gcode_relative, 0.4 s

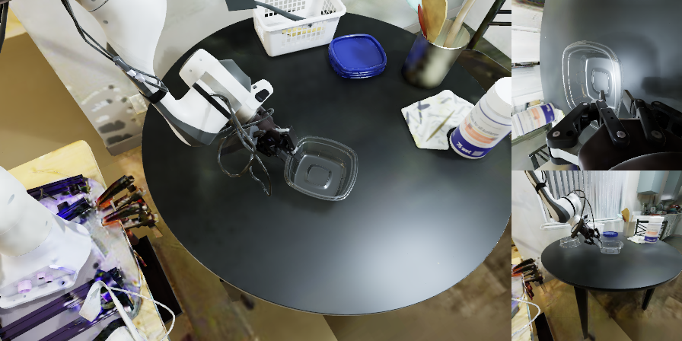R 590 -89 57, 43 -58 -69, -42 54 -72, 35. Camera 279 -439 780, 25 43 -86, 86 -51 -1

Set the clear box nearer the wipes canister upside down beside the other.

G91 G1 X0.0 Y-0.2 Z0.2 A0.1 B-0.3 C-0.3 S35.1
